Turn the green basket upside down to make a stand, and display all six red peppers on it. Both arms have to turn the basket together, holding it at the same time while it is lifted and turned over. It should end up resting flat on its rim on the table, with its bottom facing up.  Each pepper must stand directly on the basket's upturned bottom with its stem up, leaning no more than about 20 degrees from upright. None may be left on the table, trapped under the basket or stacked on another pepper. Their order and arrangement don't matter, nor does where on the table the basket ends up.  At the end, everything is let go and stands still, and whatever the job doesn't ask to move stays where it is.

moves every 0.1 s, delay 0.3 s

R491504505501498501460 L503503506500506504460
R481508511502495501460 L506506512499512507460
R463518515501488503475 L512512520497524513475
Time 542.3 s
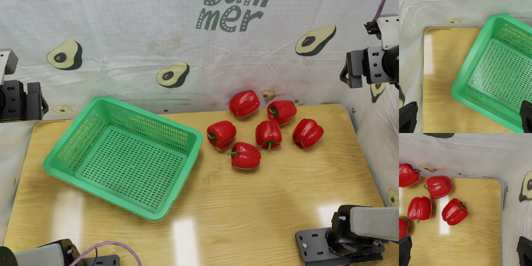C559 R592618354496587549599499510090 L418620336499590544600498508090

R451525517500483504495 L514516525495532516494
R445530517499480504500 L516517528495538518500
R442530516499479505500 L517515528496540519500
R442527514501480506500 L519512528497541518500
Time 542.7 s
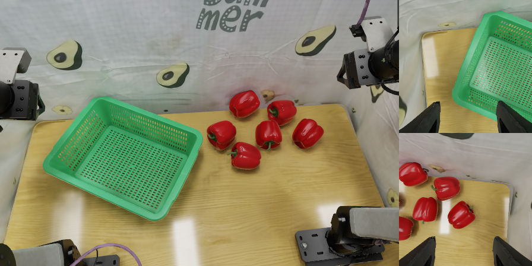C559 R584622356491587548598500519047 L421622339499591542600504493047

R442524512502480507500 L520510529498541518500
R442521510503480507500 L522511528498541517500
R441519509504480507500 L523513527498541517500
R440517507505480508500 L525514525497541517500
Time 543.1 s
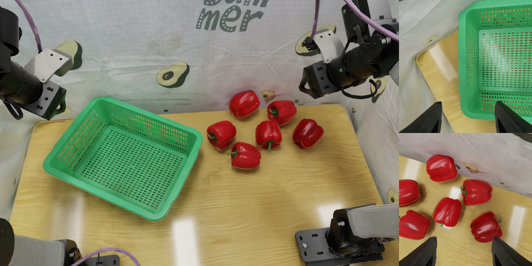C559 R567633359478588542591504540046 L428629347500594534587517454046

R439515505505480508500 L526515524497541516500
R438514504506480509500 L528516522497541516500
R437514503507480509500 L528517520497541515500
R437514500508480510500 L530518519497542515500
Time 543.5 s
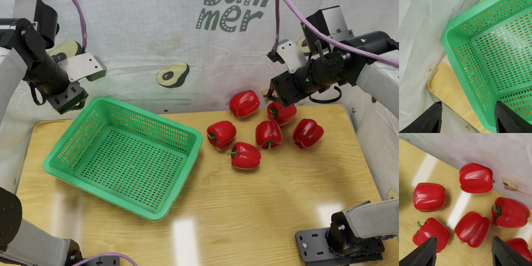C559 R549640360466586537581508558046 L436635355498596529558525422046

R436513499508480511500 L531518518497542515500
R434512496509479512500 L533520518497542514500
R433512495510479513500 L534522517497542514500
R433518490509480513500 L534527517498539513500
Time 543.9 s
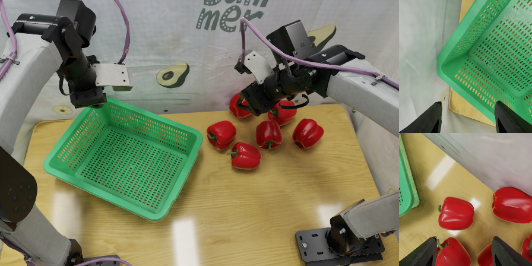C559 R531647359453582533568510573046 L446642360496597525517525405046

R434522488508481512500 L534532517498536512500
R449526489504486508500 L523533511497524508500
R464528492500491503500 L511534505496513505500
R481517497500495502500 L502523501497505502500
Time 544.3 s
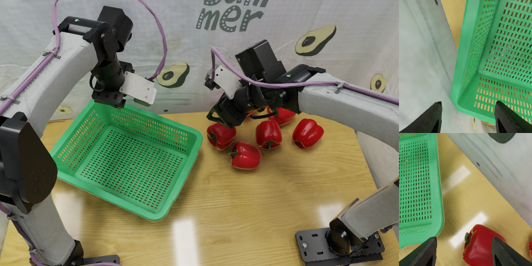C559 R512654356440575527551511585046 L458650365493597523475521405046

R489507498500497502500 L498514499497502501500
R493499498501498502500 L498507500
R494499497 L498506499
R495500496 L497506498
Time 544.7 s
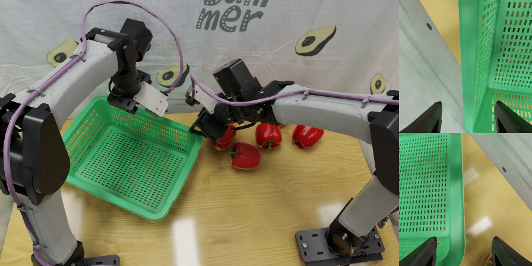C559 R502663353436574521544512589046 L463658367493597522460517410046

R496500496 L497506498
R497501497 L497506498
R498501498 L497504498
R499501498 L498502498
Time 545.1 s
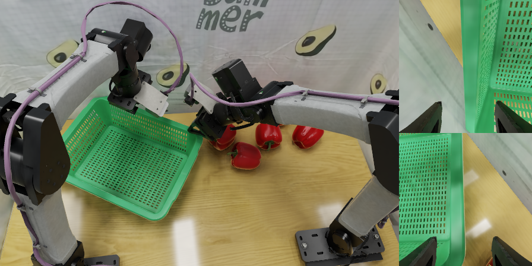C559 R501663353435573522543511590046 L463659368493597522459517411046

R499502498 L499501498
R500502498 L500500498
R500502499
hold
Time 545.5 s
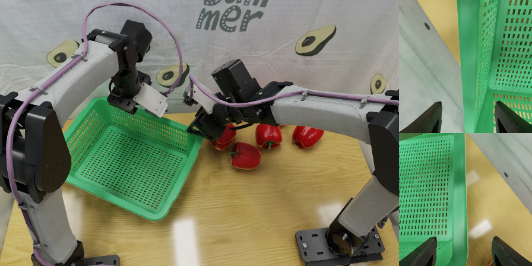C559 R500662353435572521542512590046 L463660368492597521459516410046

hold
hold
hold
hold
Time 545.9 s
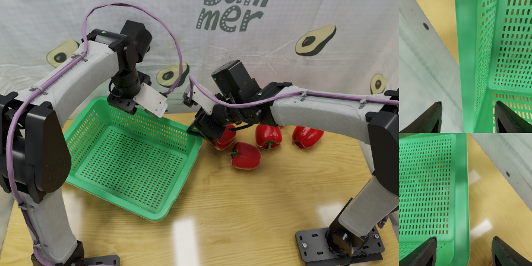C559 R500663352434573521542512590046 L463660367492598521459516410046

R494502502500501501500 L502507506502500500500
R489504503501501502500 L503514512504501499500
R482511505 L501523511503500499500
R479515507 L500528510
R483514508501501501500 L499524507501500500500
R488509508501502500500 L499517505500500500500
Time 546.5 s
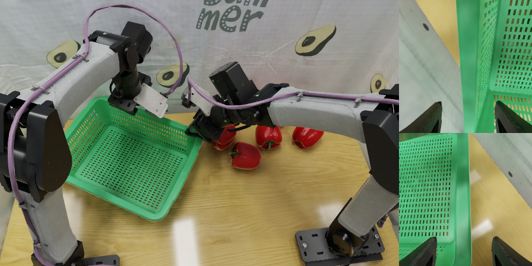C559 R499665352434573520541512590046 L463662368492597521459516410046

R492498509502502501500 L500508504
R495495508502502501500 L499504502
R497495507502502500500 L499502502
R497494506502502500500 L500502501
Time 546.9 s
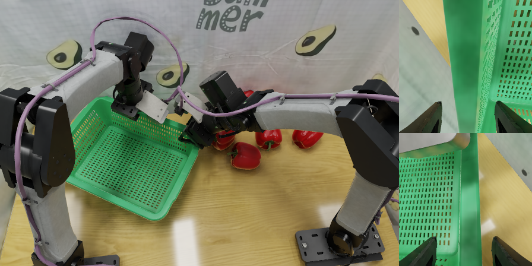C559 R494671352434573518540514591046 L462669369492598520459514410046

R497494506502502500500 L500502501
R497494507502502500500
R498495506
R499496504
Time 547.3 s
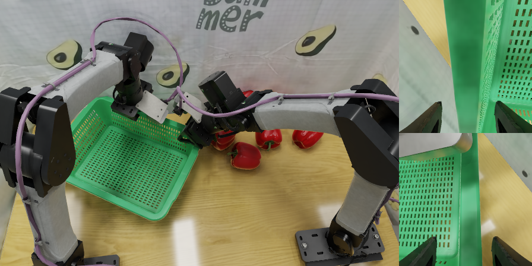C559 R494671352434573518540513591046 L462670369492598520459515410046

hold
hold
hold
hold
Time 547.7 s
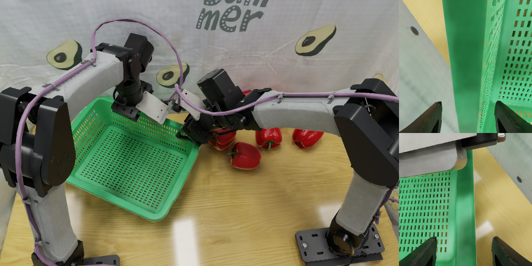C559 R493670354434572520541512590046 L462670369492598520459515410046

R500500499499500500469 L500499499500500500460
R500500499500500500469 L500499500500500500460
R500500500500500500484 L500500500500500500476
L500500501501500500479
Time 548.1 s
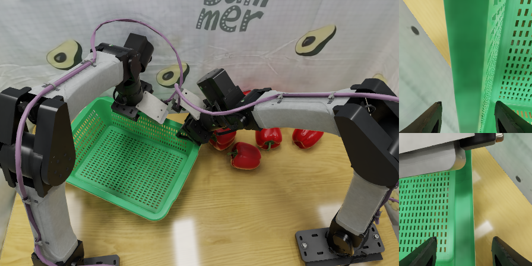C559 R493670354434573520541512590039 L462670369492598520459515410035

R499500499 L500500501501500500479
L500500501501500500479
R503498497500500498500 L502493503504500498490
R507495496500500495500 L503485505507500496490
R509478495503500492500 L504465508514499493490
R512462496506500489500 L506446512522499489490
R510444497511497489500 L504426515531497485490
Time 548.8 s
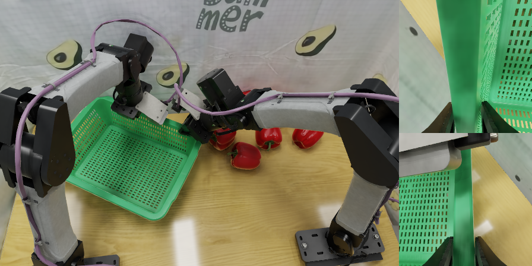C559 R493670354435573521542512590018 L462670369492598520458515411022

R508434500515495490500 L502412518538495482490
R503437501517492492500 L497414516541491482490
R501445501517489493500 L494421514541488482490
R499455501516487493500 L491430510540486484490
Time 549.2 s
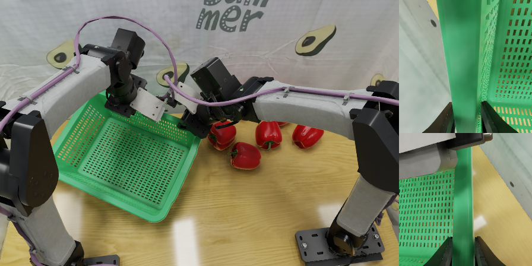C559 R493659353440576523540504591017 L461659368498594535460531414021

R496458501516485494500 L487433507540484485490
R493463501517483496500 L484435503541482487490
R490467501518482497500 L480438499542479489490
R490477500517482497500 L480448493540479492490
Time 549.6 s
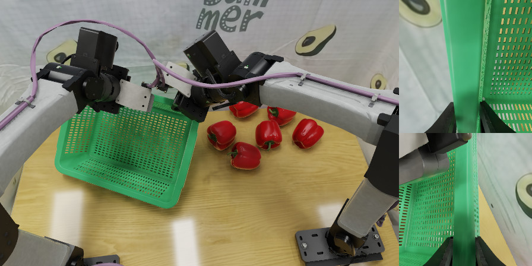C559 R490641354440574530531487594017 L458641367505576564475563427019

R490482499516483497500 L480456488538479493490
R493487499512487499500 L487469487529485495490
R495489500509491500500 L494479488520490497490
R498490503507495501500 L497480495514494498490
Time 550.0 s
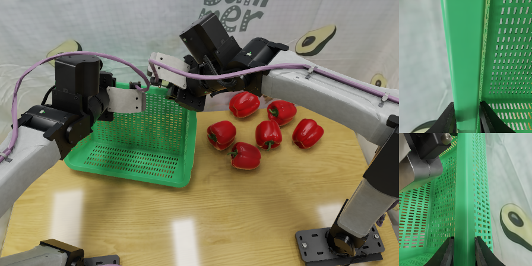C559 R487632354437571531515473595016 L453632362499552586491585448019

R499490505506497502500 L499481499511496498490
R499489506506498502500 L499480501509497498490
R499489506506499503500 L499480502508497498490
R499490505505499503500 L499481502508498498490
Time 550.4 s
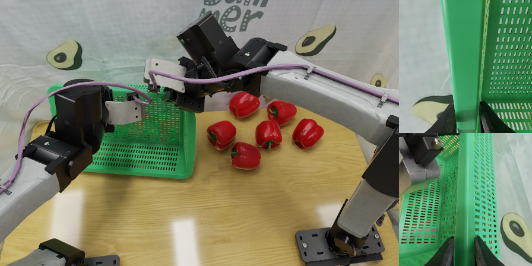C559 R486632352436571528506468595016 L452631358492539592495592460019

R499490505504499503500 L499481502507498498490
R499491503503499502500 L501483501507499498490
R500493501 L502485501506500498490
R501495500 L503487502505501498490
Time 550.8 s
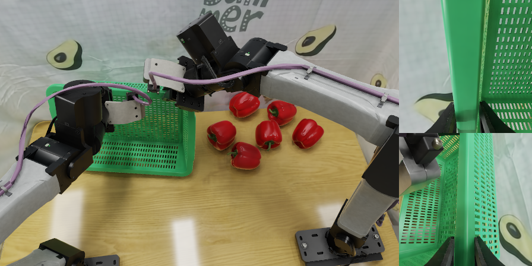C559 R485631353435570529505466594016 L451630358490537592496592462019

R502497500 L504489502504501498490
R502498499 L504492502503501498490
R502500499 L503494501
R502501499 L501495501
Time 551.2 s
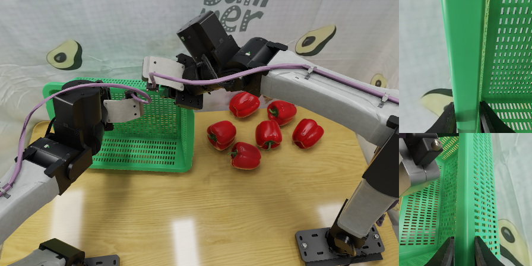C559 R484629353433568530504463593016 L450628358488534593496594465019

R502502499 L500497501
R502503498 L500498500
R502503498 L500498500
R502503498 L499498500
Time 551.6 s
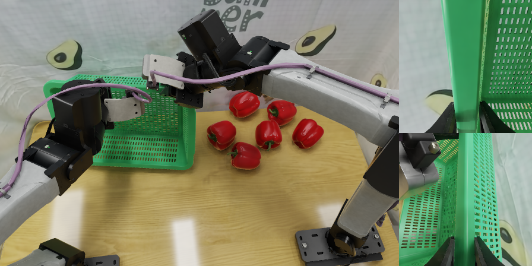C559 R484628354433567531505462593016 L451627358489533594496594467019

R502503498 L499498501
R502503498
R501503499
R501503499
R500503499
R500503499
R500503500
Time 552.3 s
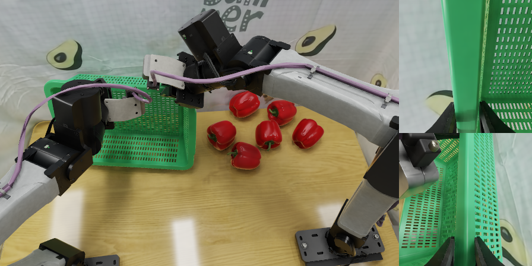C559 R485628353433568530505463593016 L451627358490533594496594467019

R500503500
R500503500
R500502500
R500502500
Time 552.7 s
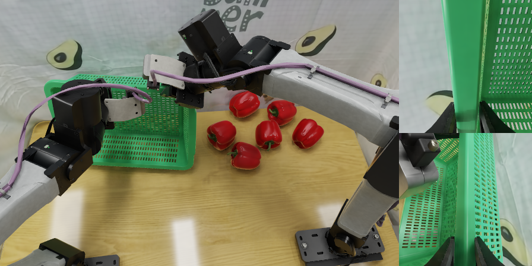C559 R485628353433568530505463593016 L452627358490533594496594467019

R500502500
R500503500
R500503500
R500503500500500500485 L501499501500500499508
R499504500500500500485 L501500501
R498497501509496500486 L493501493499493500500
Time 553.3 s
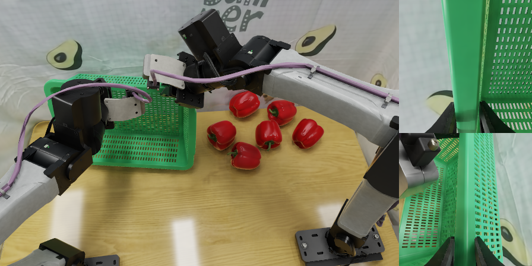C559 R485628353433568530505463593016 L452627358490533594496594467019

R496490503517493500486 L485502486498486501500
R496482499529489500486 L481498471499479501500
R495473494537485502490 L478495459500475502500
R497469490544486504490 L482496450501476503500
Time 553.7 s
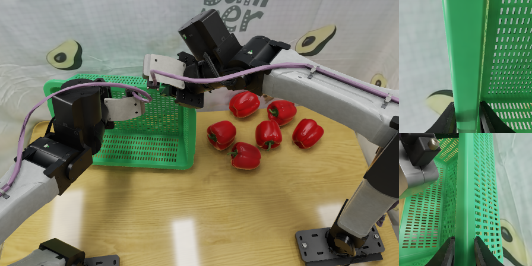C559 R485628354433567531504462592015 L451627358489533594497594466019

R498467489547488507490 L485499448502477503500
R501474487548494509490 L489511451502482503500
R503478486549499511490 L492518454502486502500
R504486484547503512490 L493527460502491501500
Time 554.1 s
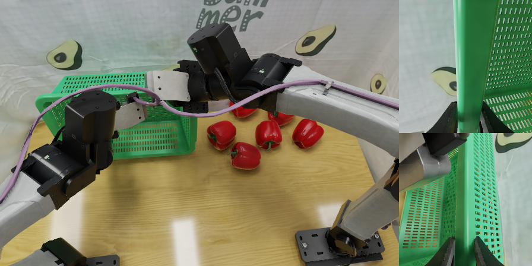C559 R485625349426557537492438578015 L452623347475531592504595469018

R505493482544505512490 L494534465502494501500
R504503484537505511490 L493539471502495501500
R503508484531504510490 L493539476504495502500
R503509486526503508490 L492535479508495503500
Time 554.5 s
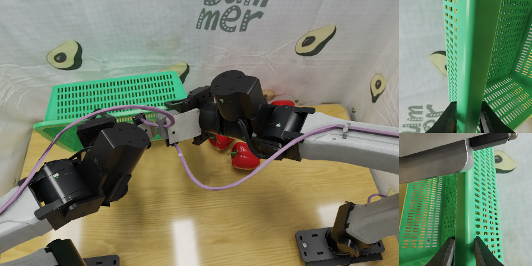C559 R488627339420535549492413550015 L455625334469528591508596473018

R502512487522503507490 L491533480512495505500
R501512487518502505490 L490529482512496507500
R501512488515501503490 L490525484511497508500
R501510491511500501490 L492518488508499510500
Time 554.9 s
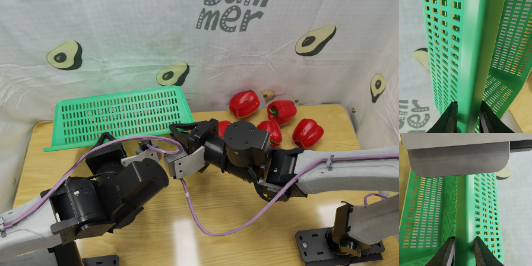C559 R490637332419519556496404527015 L457636327470526592511596476018

R500510492508499500490 L493513491505500512500
R499506494505499500490 L491508494504500512500
R499504496503500500490 L490505495503500512500
R499503497 L489504495502500512500
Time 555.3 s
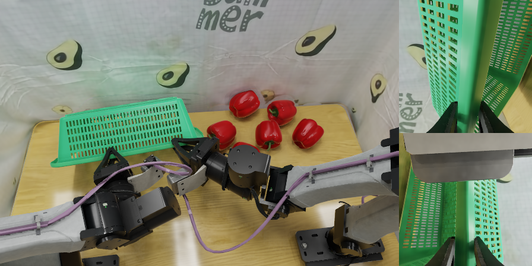C559 R490644329419513558496402517015 L458644324469520593512598482017

R499503496 L490503495502500513500
R499502497 L490503496502500513500
R499502497 L490503496502500513500
R500502498 L490503497501500512500
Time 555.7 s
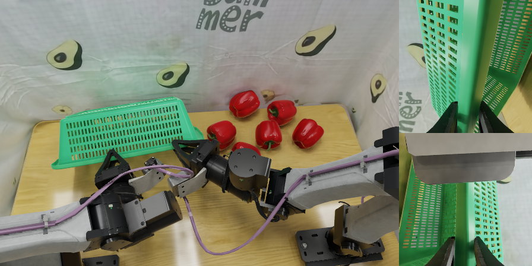C559 R491645329419512558496401515015 L459644323468519593512598484017

R500502498 L491502497500500511500
L492502498499500509500
L493502499499500508500
L494501499499500506500
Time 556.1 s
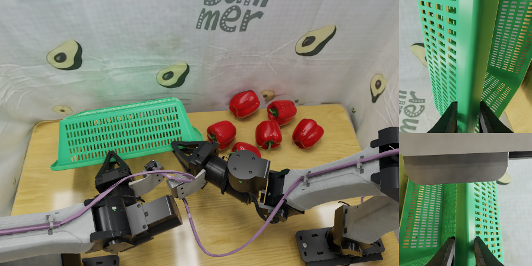C559 R490645328419512558496401515015 L458645323468516594509599486017

L497501500498500504500
hold
hold
hold
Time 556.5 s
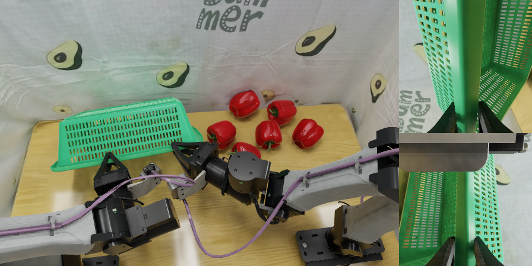C559 R490645328419511558496401514015 L457645322468513594502599487017

hold
hold
R500500501500500499514 L500501501499500498514
R500500501500500500508
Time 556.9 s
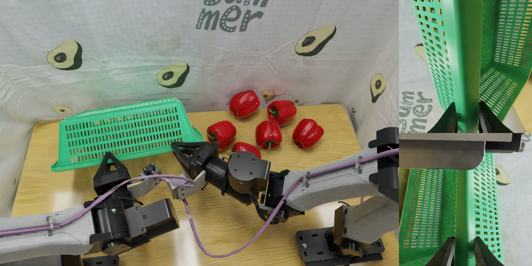C559 R490645328419511558496401514015 L457645322468513594500599486017

R501500500500500500506 L496504498499499497496
R502498499 L493507494498498497491
R502500496500501502500 L492508490498497496495
R502500493500502503500 L494507487497497495500
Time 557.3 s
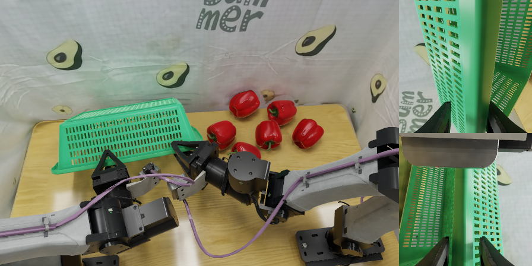C559 R490646328419512558495401514024 L456644322468514594501599486028

R503500489500503505500 L496508483496496493500
R504499489499504507500 L496511479495495492500
R505506484498505509500 L497522471491494493500
R506512480496505510500 L498533463487493494500
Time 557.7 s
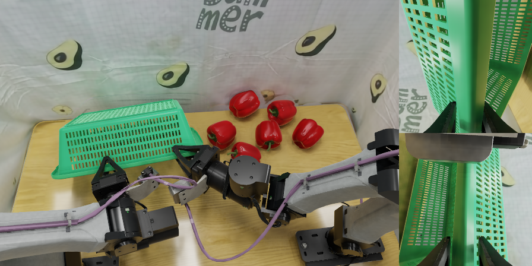C559 R491648325419513557494401514023 L455647320466517593503598483020

R506526475492504508500 L499544459482493495500
R506533474489504507500 L499551458478493496500
R504535477484503506500 L494550458476492497500
R503536480480503504500 L491548458475493499500
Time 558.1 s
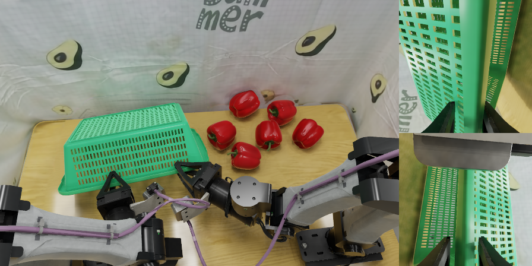C559 R492655317419514557493401515023 L459654312470524592505597477023

R502533486479502504500 L487531465482494502500
R500532490480502504500 L486512474490496504500
R501534495482502502500 L486496483497496506500
R500500500500500500500 L500500500500500500500
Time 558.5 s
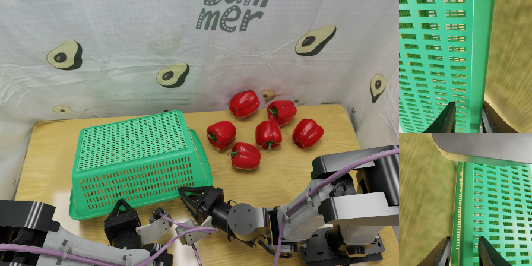C559 R494669308419523554491404527023 L461667300471544585510590457021

R500500500500500500500 L500500500500500500500
R498492501
R498496501 L499498500
R498496501 L498497500
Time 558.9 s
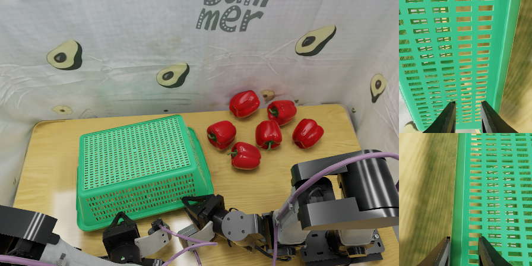C559 R495678306421532551486408537023 L461670296472550582512587451021

R498496501 L497497500501501503500
R498496501 L497497500501501503500
R497499500496501505500 L494493499501500504500
R496501500493502507500 L492490498502500505500
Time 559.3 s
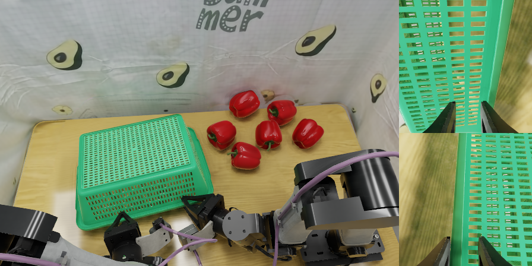C559 R495678306420532551486408536023 L462670296472551581514586451021

R496509500489503508500 L491485495502499505500
R497514501487504508500 L492481493502498505500
R502512497489504506500 L494481494501498504500
R508507493492503503500 L495482495501498505500
R511497491495502502500 L494485497501498505500
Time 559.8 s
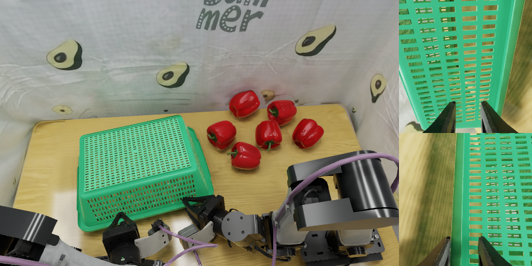C559 R496681306421534551488410541023 L461669295472549583510587452021

R514492490498502500500 L495488498501498505500
R514484491499503501500 L495489499501498504500
R515484492499503500500 L495489499501498504500
R517486493499503498500 L495489499501498504500
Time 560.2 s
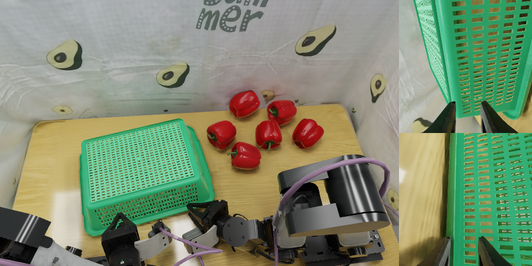C559 R499685304422538549487413547023 L462665294472548583508587452021

R517486494500503498500 L495489499501498503500
R513485495499502500500 L496490499501498502500
R509485496499502501500 L496492499
R507493499 L496493499
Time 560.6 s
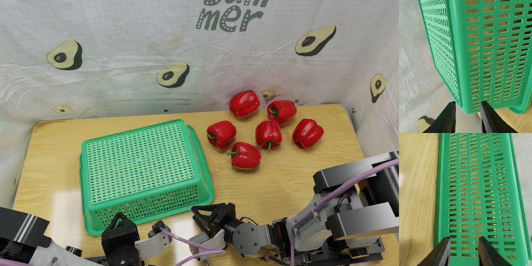C559 R501678300420536549490413547023 L462663294471547583506588453021

R505499500 L496494499
R504504502 L496494499
R504503502 L496495499
R503501502 L497496499
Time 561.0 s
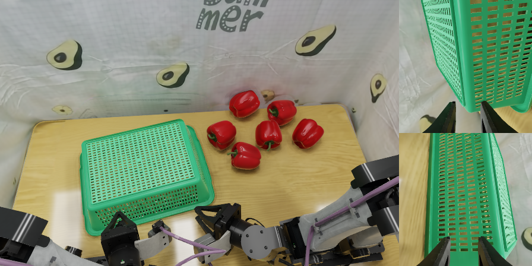C559 R503672298419534549492412548023 L462662294471547583506588453021

R502501502 L497497499
L498498499
hold
hold
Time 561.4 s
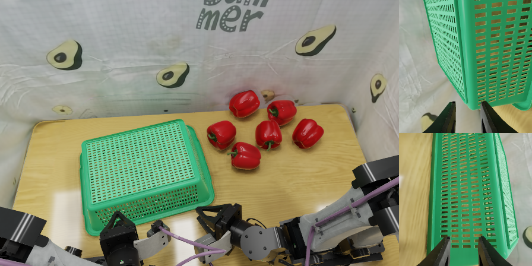C559 R504673298420535549491413548023 L461661293469546583506588453021

hold
hold
hold
hold
